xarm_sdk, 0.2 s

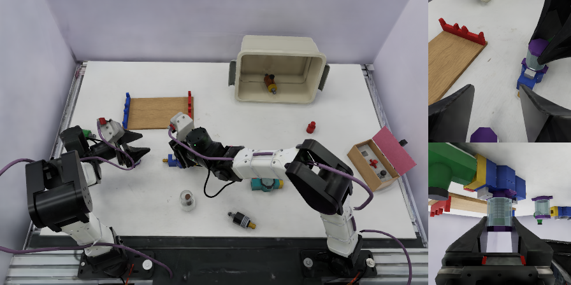R 326 140 80, 61 62 -49, -72 70 -1, 34. L 333 255 113, 53 -84 -9, -85 -53 0, 51. Camera -184 49 954, 52 -1 -85, -1 -100 1
right.set_servo_cartesian([325.9, 140.0, 80.4, -178.6, 60.6, -133.2])
right.set_gripper_position(307)
left.set_servo_cartesian([333.5, 254.5, 113.3, 179.1, -84.7, -57.0])
left.set_gripper_position(457)

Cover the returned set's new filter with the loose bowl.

right.set_gripper_position(465)
left.set_servo_cartesian([333.3, 254.4, 113.2, 178.6, -84.7, -56.6])
left.set_gripper_position(557)
